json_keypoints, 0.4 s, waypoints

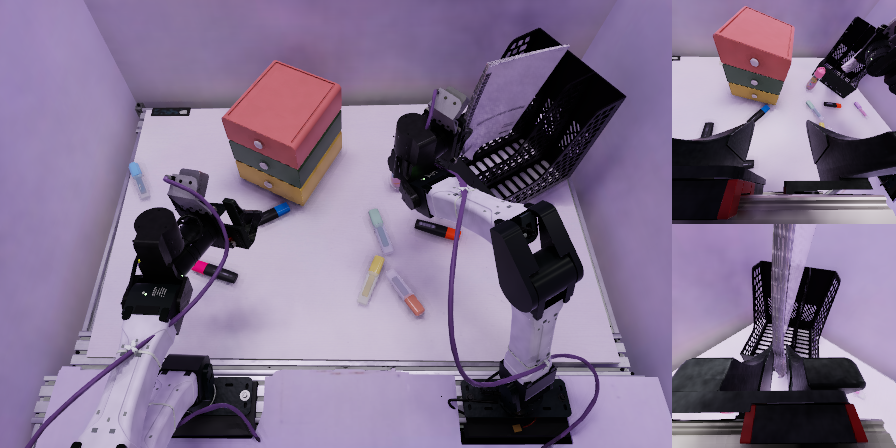R 478 -220 246, 67 -74 0, -74 -67 8, 17. L 290 220 237, 89 -41 -19, -35 -89 28, 82. Camera -171 25 972, 50 2 -86, 1 -100 -1
{"right": {"points": [397.4, -130.8, 245.3, 491.6, -207.4, 244.4, 464.1, -232.2, 247.3]}, "left": {"points": [182.9, 269.4, 260.5, 271.9, 174.3, 251.7, 307.8, 265.8, 223.0]}}

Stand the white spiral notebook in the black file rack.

{"right": {"points": [398.8, -131.6, 245.6, 489.8, -210.4, 244.5, 475.6, -224.3, 246.8]}, "left": {"points": [182.9, 269.4, 260.6, 271.9, 174.4, 251.9, 307.9, 265.8, 223.2]}}
